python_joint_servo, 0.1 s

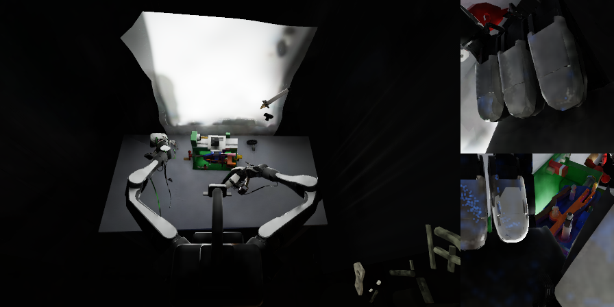R joints -35 -67 68 24 -20 -10, 337 -24 86, -26 96 0, -52 -14 84, 89, tips 34 133 70, 39 17 79, 26 76 4, 40 74 -8, 53 73 -26. L joints 30 -80 104 75 36 -22, 581 349 47, 14 -28 -95, 91 41 2, 16, tips 37 -94 69, 36 -51 71, 20 -73 12, 33 -72 -2, 47 -71 -16. Camera -172 -18 1301, 51 -3 -86, -1 -100 2
right.servo_j([-0.612, -1.161, 1.183, 0.422, -0.346, -0.173])
right.gripper.move(0.089)
right.move_thumb(0.034, 0.133, 0.070)
right.move_index(0.039, 0.017, 0.079)
right.move_middle(0.026, 0.076, 0.004)
right.move_ring(0.040, 0.074, -0.008)
right.move_little(0.053, 0.073, -0.026)
left.servo_j([0.516, -1.393, 1.822, 1.304, 0.626, -0.391])
left.gripper.move(0.016)
left.move_thumb(0.037, -0.094, 0.069)
left.move_index(0.036, -0.051, 0.071)
left.move_middle(0.020, -0.073, 0.012)
left.move_ring(0.033, -0.072, -0.002)
left.move_little(0.047, -0.071, -0.016)

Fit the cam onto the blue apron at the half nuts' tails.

right.gripper.move(0.094)
left.servo_j([0.487, -1.363, 1.893, 1.164, 0.590, -0.262])
left.gripper.move(0.000)
